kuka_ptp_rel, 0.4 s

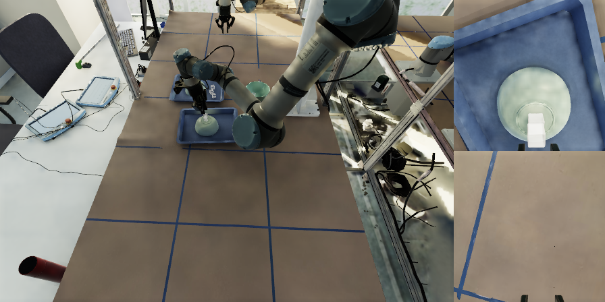R joints 59 -90 116 -89 127 115, 449 -506 177, 0 0 -100, -97 -25 0, 30. L joints -49 -132 -86 -71 -130 -27, 533 235 137, -24 7 -97, -27 -96 0, 29. Camera 382 1126 999, 2 -59 -81, -100 -3 0

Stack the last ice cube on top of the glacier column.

R: GRIP(29.8)
L: PTP_REL {A1 0.16, A2 0.06, A3 -0.24, A4 0.08, A5 0.16, A6 0.28}
L: GRIP(29.6)
